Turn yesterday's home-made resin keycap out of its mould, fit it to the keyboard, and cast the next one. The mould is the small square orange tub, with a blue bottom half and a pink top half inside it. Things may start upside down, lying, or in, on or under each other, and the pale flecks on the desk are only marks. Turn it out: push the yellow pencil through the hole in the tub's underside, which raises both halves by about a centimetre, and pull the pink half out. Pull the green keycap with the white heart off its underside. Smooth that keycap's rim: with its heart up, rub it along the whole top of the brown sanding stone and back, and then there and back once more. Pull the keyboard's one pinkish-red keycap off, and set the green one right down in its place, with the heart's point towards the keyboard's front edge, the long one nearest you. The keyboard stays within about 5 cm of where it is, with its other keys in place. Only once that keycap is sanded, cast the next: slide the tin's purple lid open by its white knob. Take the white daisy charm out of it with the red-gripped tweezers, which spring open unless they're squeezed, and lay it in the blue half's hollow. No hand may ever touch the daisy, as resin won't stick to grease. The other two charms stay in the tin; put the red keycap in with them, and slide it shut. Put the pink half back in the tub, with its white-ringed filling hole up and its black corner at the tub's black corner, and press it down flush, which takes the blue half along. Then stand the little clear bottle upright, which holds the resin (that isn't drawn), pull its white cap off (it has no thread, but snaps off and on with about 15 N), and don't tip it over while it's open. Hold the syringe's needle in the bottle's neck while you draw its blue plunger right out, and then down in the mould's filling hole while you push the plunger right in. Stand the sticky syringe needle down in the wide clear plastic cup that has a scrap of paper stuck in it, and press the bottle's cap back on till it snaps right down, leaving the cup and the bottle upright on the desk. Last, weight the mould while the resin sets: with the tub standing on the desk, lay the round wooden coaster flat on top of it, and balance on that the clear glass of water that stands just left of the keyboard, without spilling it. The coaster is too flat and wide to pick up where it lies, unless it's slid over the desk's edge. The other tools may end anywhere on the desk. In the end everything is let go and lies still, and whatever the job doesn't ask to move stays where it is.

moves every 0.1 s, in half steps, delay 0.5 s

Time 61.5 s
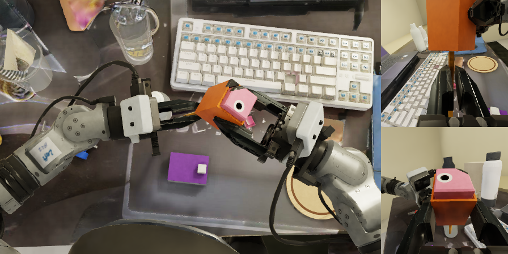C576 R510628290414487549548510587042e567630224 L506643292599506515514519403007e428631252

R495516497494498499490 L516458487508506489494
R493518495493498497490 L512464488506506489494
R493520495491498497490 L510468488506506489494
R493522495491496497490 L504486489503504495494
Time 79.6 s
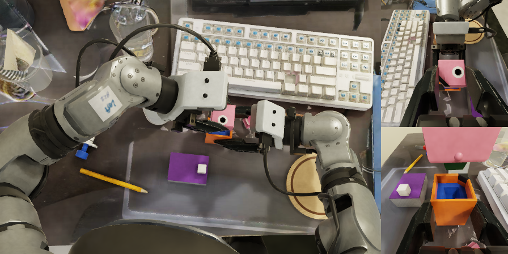C576 R511671292405530511512500599042e551634248 L514651291577563491489500401035e442627269

L500496502
L500496502
L500496502
L500496502
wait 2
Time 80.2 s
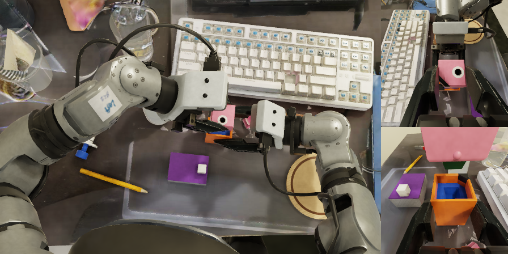C576 R511671292405530512513500599042e551634248 L514651291577563491489500401035e442627269

hold
hold
R500500500500500500515
R500500500500500500515
R500500500500500500513
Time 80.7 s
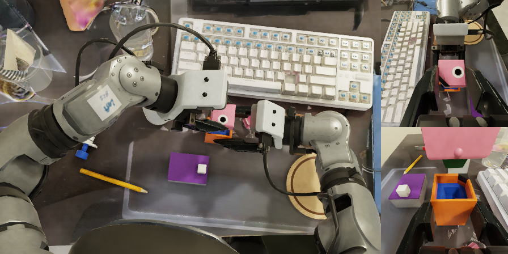C576 R510671292405530512512500599042e551634248 L514651292578562491489500401035e442627269

hold
hold
hold
hold
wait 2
